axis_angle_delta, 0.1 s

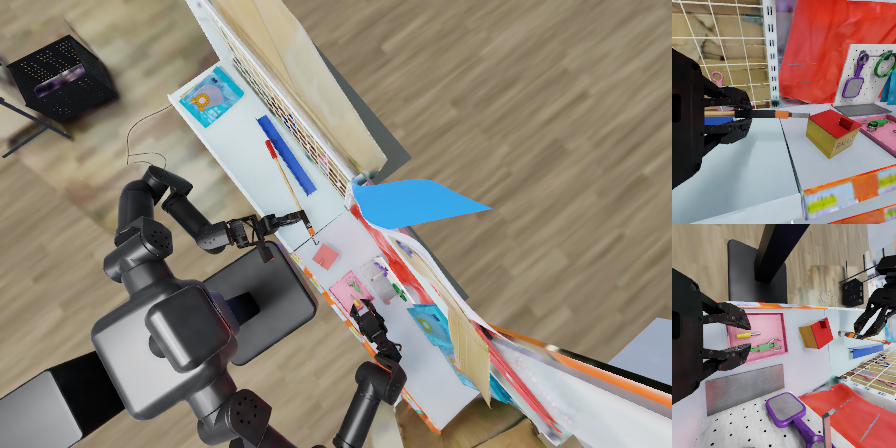R 392 -251 51, -1 57 -82, 100 -1 -2, 29. L 397 154 85, 84 -19 -50, -50 6 -86, 16. Camera 418 -52 1194, 6 10 -99, 84 -55 0

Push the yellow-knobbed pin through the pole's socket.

right position: 0.0 -0.6 -0.3; rotation: -0.76 -0.64 -0.13 0.3; gripper: 3.0
left position: 0.0 0.0 0.0; gripper: 0.0
